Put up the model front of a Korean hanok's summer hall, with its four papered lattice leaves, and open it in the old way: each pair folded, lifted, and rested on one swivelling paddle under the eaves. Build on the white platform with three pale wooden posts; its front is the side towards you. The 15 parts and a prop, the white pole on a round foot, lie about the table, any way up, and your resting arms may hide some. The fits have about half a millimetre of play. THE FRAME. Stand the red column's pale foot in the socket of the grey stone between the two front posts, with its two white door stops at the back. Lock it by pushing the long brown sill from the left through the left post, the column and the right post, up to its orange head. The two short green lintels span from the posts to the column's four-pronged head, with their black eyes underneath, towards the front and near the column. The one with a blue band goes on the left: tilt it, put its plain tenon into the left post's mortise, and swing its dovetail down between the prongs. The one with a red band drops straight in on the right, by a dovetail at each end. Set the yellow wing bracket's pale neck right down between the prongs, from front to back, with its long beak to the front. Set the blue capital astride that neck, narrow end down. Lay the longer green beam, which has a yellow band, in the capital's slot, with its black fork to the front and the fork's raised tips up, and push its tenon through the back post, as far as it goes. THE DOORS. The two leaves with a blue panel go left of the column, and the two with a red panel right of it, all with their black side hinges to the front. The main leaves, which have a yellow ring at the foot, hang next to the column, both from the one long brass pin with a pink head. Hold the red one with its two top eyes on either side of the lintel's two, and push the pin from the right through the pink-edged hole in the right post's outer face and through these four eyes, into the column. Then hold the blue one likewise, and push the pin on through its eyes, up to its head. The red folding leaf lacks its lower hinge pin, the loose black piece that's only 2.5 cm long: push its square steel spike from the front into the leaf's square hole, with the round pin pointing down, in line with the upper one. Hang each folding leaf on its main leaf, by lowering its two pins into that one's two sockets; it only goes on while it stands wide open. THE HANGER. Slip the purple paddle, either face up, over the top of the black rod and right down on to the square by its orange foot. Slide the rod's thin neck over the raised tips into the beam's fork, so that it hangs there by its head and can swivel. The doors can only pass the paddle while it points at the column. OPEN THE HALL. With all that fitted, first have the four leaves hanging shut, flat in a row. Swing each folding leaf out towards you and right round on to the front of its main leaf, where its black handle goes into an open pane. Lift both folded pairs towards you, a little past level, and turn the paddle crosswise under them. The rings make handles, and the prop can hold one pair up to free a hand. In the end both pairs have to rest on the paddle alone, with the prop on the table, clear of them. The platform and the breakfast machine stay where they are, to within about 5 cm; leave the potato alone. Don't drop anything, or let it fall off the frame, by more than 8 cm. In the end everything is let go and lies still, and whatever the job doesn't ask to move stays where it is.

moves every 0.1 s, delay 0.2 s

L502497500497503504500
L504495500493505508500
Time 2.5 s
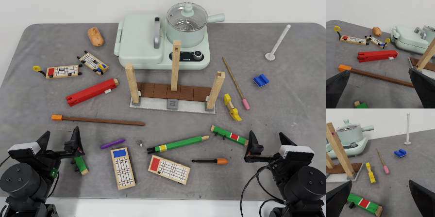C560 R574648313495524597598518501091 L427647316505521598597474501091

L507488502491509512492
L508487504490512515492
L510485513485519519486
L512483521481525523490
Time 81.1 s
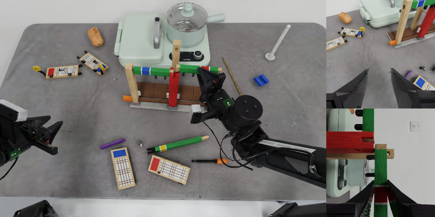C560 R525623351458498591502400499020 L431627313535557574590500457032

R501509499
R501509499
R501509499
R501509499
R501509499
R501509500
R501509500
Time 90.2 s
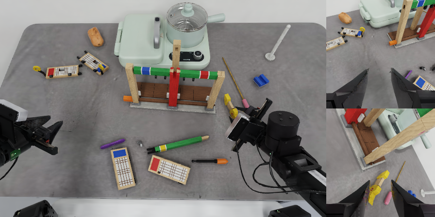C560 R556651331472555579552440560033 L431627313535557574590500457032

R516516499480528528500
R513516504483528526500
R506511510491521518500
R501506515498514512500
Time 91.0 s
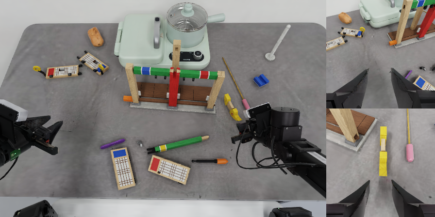C560 R566666329479574564595500531033 L431627313535557574590500457032

R499494508504501500500
R499494508504501500500
R499493508504500500500
R499492507504499500500
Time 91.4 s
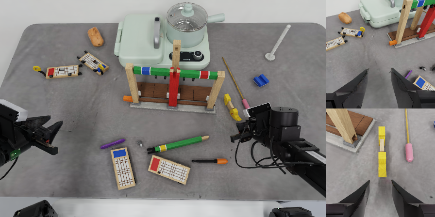C560 R566667330480574565596501529033 L431627313535557574590500457032

R499492506505499500500
R499492507505499500500
R498491507505499500500
R498491507504499500500
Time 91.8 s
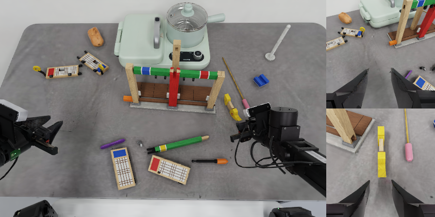C560 R566667330480573565596501528033 L431627313535557574590500457032

R499491506504499500500
R499492506504499500500
R498491507504499500500
R498491507504498500500
R498491507504498500500
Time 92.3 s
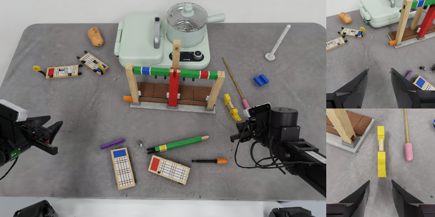C560 R566667330480573565596501528033 L431627313535557574590500457032

R498491507505498500500
R498491507505498499500
R497496515505498499500
R496502522506498499500
R494504527506498500500
R494503528507498500500
R494500524507499500500
R495497519506499500500
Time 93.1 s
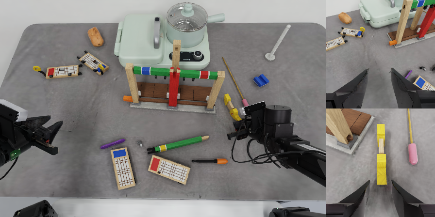C560 R564673335479574564596501529033 L431627313535557574590500457032

R497493515506499500473
R498491511505499499473
R499491508505499499485
R499491508505499499493
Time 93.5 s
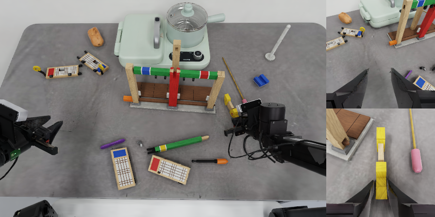C560 R564674338479573565596501529014 L431627313535557574590500457032

R499491508505499500493
R499491508505499500493
R499480507504499500490
R498468507504499500490
R502457504504499500490
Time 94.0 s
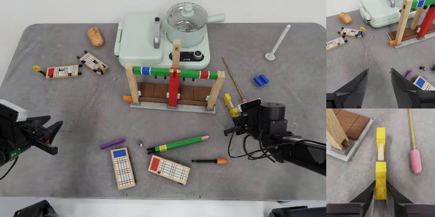C560 R564673338480573565596501529014 L431627313535557574590500457032

R506456500503500499490
R509449491500501499490
R509443484498502500490
R504438480496504500490
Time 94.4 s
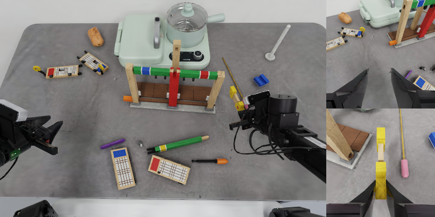C560 R566658337481572566596501527014 L431627313535557574590500457032

R497439477494506500490
R488438480493509499490
R483438484493511499490
R474442495496513499490
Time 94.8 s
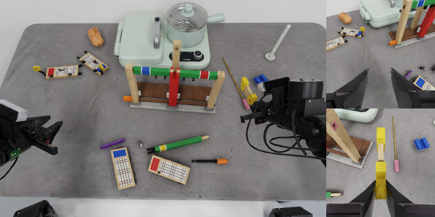C560 R565635330486577562598503519014 L431627313535557574590500457032

R467447503498514498490
R459457512502514498490
R453463517505513498490
R448473520507511499490
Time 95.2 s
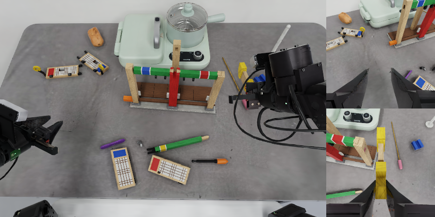C560 R554618329495581558600501508014 L431627313535557574590500457032

R444478520509510501490
R442487518510508502490
R440492518511507502490
R444500517509505502490
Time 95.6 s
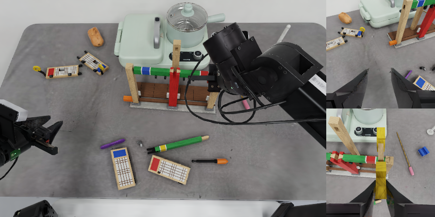C560 R532611336503578562600498497014 L431627313535557574590500457032

R448505516508504503490
R463509514507503503490
R474511512506502503490
R488508509505501502490
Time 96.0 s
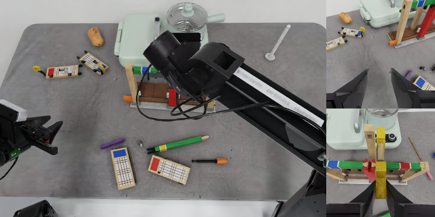C560 R512614340506574567600499492014 L431627313535557574590500457032

R494507506504501501490
R496501505504500501490
R497497505504500501490
R497495504504500501490
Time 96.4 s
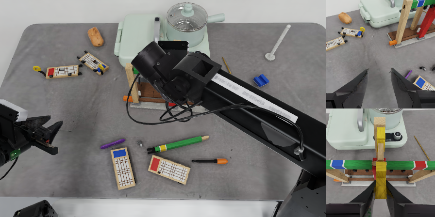C560 R508620342506573568600500491014 L431627313535557574590500457032

R498495504503500501490
R498495504503500501490
R498495503503500501490
R498496503503500501490
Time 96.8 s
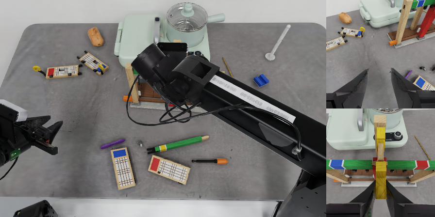C560 R508621342506573568600500491014 L431627313535557574590500457032

R498496503503500501490
R497494504503500502490
R497493504503500502490
R498493503503500502490
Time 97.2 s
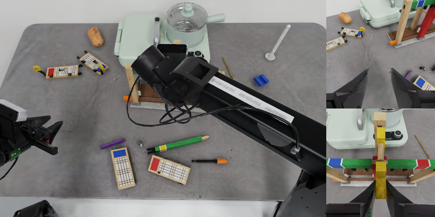C560 R508622342507573568600499491014 L431627313535557574590500457032

R498493503503500502490
R498493503503500502490
R497492504503500502490
R498492504503500501490
R497492503503500501490
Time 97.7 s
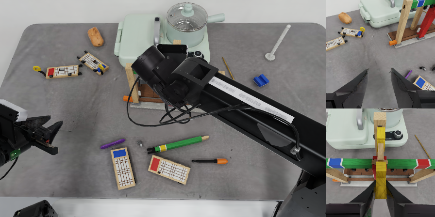C560 R508622342507573568600500490014 L431627313535557574590500457032

R498492503503500501490
R498493503503500501490
R498493504503500501490
R498493504503500501490
R498493503503499501490
R497493503503499501490
R497493502
R496493500501499501490
R496495498500499501490
R496495499
R496495501
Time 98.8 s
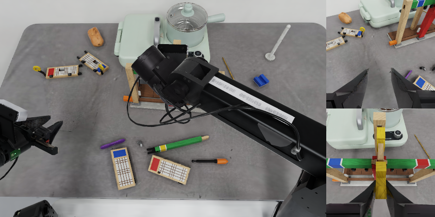C560 R508622342507573568600500490013 L431627313535557574590500457032

R496498502
R496501503
R496504503
R495503503503500502490
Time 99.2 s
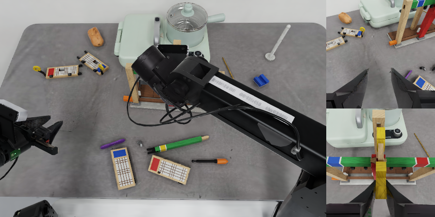C560 R508624341507574567600499490013 L431627313535557574590500457032

R495501501
R496501500
R495500500
R495500500
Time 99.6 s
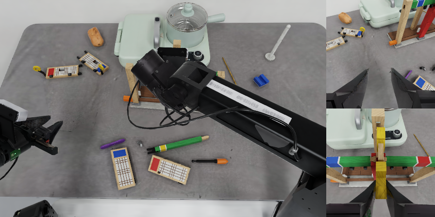C560 R508624342508572569599499489014 L431627313535557574590500457032

R495500500
R495500500
R495500500
R495500500
R495500500
R496500500
R497500500
hold
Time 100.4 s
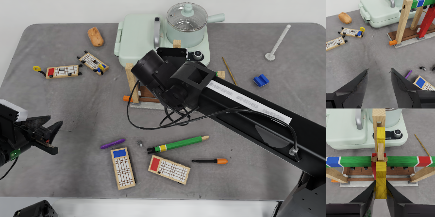C560 R507625342506573568599501490014 L431627313535557574590500457032

R500497501
R501497501
R501498501
R501497501
R501497501
R501497501
R501497501
R501500501
R501504502
R500506502
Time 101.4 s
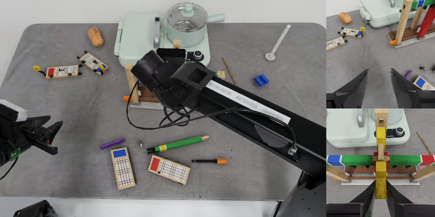C560 R507625342506573568600501490014 L431627313535557574590500457032

R500505501
R500504501
R500505501
hold
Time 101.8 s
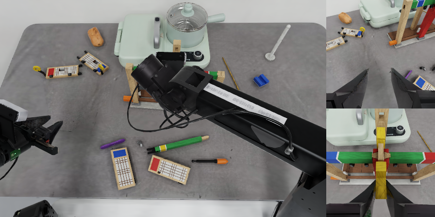C560 R507629342506573568600500491014 L431627313535557574590500457032

hold
hold
hold
R499498501499500500514
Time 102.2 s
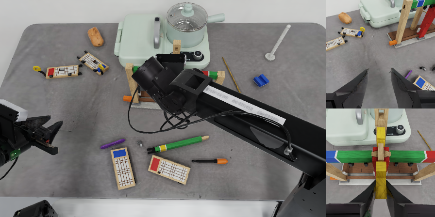C560 R507629342506573568600501490014 L431627313535557574590500457032

R499497501499500500514
R499498501499500500511
R502499501
R502491493
R502482486
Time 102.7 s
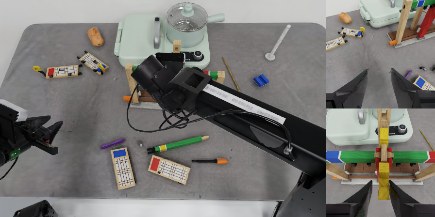C560 R506629342505574567600502491026 L431627313535557574590500457032

R502476481
R503473479
R510470480500502498500
R515467482498501498500
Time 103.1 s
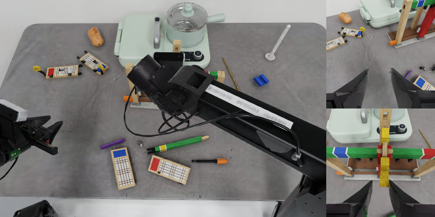C560 R505622336504574567600502492026 L431627313535557574590500457032

R531462489494499497512
R545460494490497496512
R555474511486493496516
R556490525484490497511
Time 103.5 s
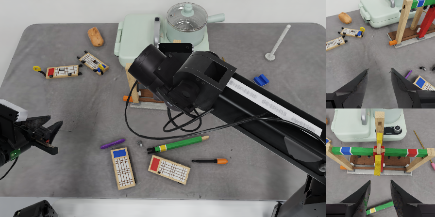C560 R513608331503579562600501494036 L431627313535557574590500457032

R549509539487488499512
R540518544491486501507
R534524547496486502508
R533527549499487503505
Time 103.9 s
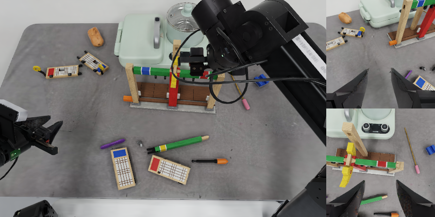C560 R533609344496588548600502505052 L431627313535557574590500457032

R534529547502489503506
R536530546504489503500
R538532542506490503505
R540533539507490503500
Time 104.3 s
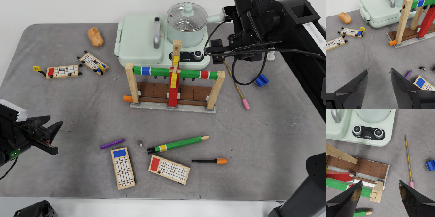C560 R547620361487588546598506517059 L431627313535557574590500457032

R542535534507491502500
R543535531508491502500
R545537524509491501500
R547539520510491501500
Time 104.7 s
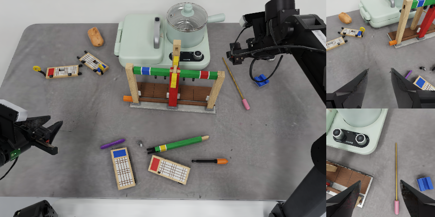C560 R564635373479584550596508527062 L431627313535557574590500457032

R547540513511492500500
R547541509511492500500
R542537503511492499500
R539535498511493499500
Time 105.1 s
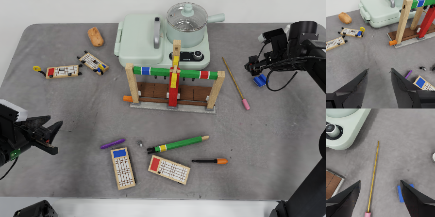C560 R582651377473578557593506536062 L431627313535557574590500457032

R525524497509494499500
R516514498507496499500
R506505500504497499500
R502503500
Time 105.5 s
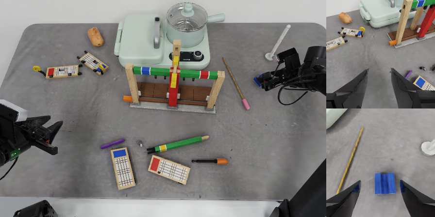C560 R593662375471573562591502541062 L431627313535557574590500457032

R501502500
R502503499
R502503499
R502503499501500501500
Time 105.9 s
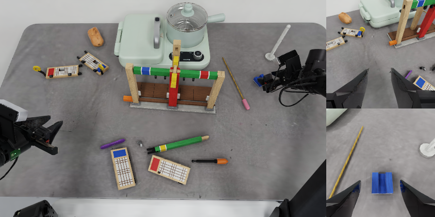C560 R594662375470571564590499543062 L431627313535557574590500457032

R502503499
R502503499
R502502500
hold
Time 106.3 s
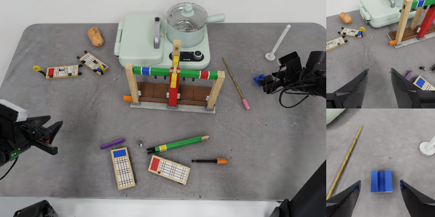C560 R595663375470571564590499543062 L431627313535557574590500457032

hold
hold
hold
hold
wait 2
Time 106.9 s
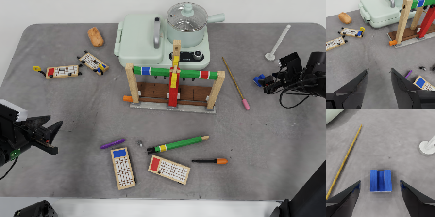C560 R595664375470571564590500543062 L431627313535557574590500457032

R498507505
R495514511499499501500
R493517515
R492515516
R494510513
R497507510
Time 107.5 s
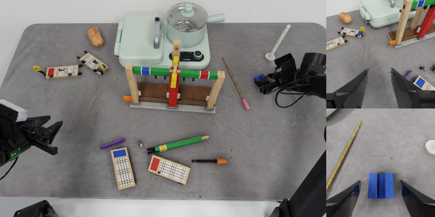C560 R593669378468571563590501544062 L431627313535557574590500457032

R500503506501501499465
R501501503500501499465
R501500502500501499478
R500500501500501499488
